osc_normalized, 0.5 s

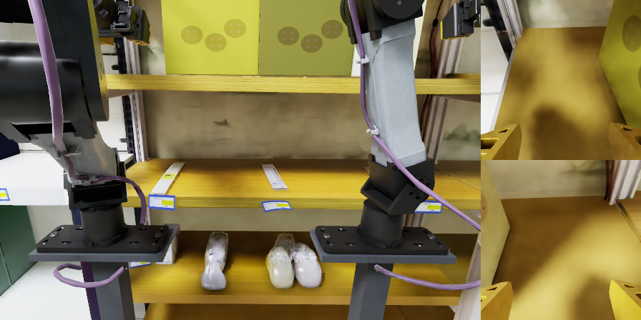R 183 -439 351, 94 -4 -33, -4 -100 0, 65. L 202 238 340, 92 -6 -39, -7 -100 1, 59. Camera -412 4 272, 96 0 -29, 0 -100 0

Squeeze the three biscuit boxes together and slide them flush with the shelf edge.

[-0.005, -0.002, 0.001, -0.004, 0.003, 0.006, -0.40, -0.007, 0.006, -0.001, -0.004, -0.003, 0.008, -0.28]
